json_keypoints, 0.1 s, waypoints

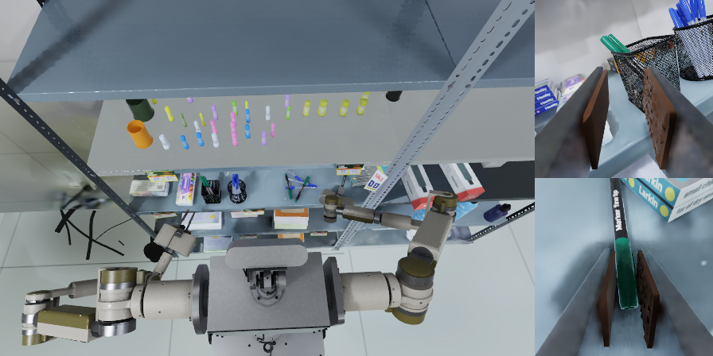R 513 -370 18, 67 -37 -64, -48 -88 1, 13. L 399 315 93, 92 -40 -1, -38 -87 -30, 21. Camera -111 4 1361, 47 -2 -88, -4 -100 0
{"right": {"points": [432.2, -325.5, 94.7, 520.9, -355.8, 18.0, 504.9, -385.0, 18.2]}, "left": {"points": [288.9, 362.5, 93.7, 390.9, 296.4, 86.7, 406.8, 332.6, 99.1]}}

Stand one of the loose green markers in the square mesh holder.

{"right": {"points": [435.4, -317.8, 95.3, 522.5, -349.7, 18.1, 510.5, -372.1, 18.0]}, "left": {"points": [288.6, 359.4, 95.1, 390.6, 293.1, 87.6, 406.6, 329.7, 100.1]}}
